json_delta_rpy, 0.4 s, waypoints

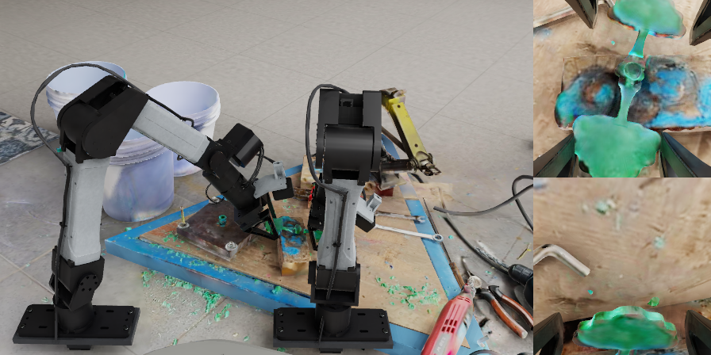R 228 -219 40, 2 18 -98, -99 13 1, 82. L 242 -120 46, 3 -60 -80, -100 -7 1, 56. Camera -747 -125 835, 83 1 -56, 2 -100 0

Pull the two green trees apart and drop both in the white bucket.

{"right": {"position": {"x": 0.6, "y": -0.4, "z": 0.6}, "rotation": {"roll": 0.1, "pitch": 0.3, "yaw": 0.0}, "grip": 0.82}, "left": {"position": {"x": -1.5, "y": 1.9, "z": -1.3}, "rotation": {"roll": 0.4, "pitch": 0.1, "yaw": -0.7}, "grip": 0.51}}
